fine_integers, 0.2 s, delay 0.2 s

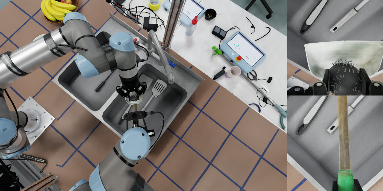R 432 -250 292, -1 0 -100, 75 -66 0, 22. L 546 -119 289, -30 -34 -89, 74 -67 0, 40. Camera 492 -229 976, 13 12 -98, 64 -77 -1
43170,-24963,29199,-28601,-12940,83,2202,54593,-11893,28906,26320,11761,-6331,3986

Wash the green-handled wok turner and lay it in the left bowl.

43158,-24969,29196,-28591,-12967,79,0,53702,-12839,28354,26255,11743,-6503,0
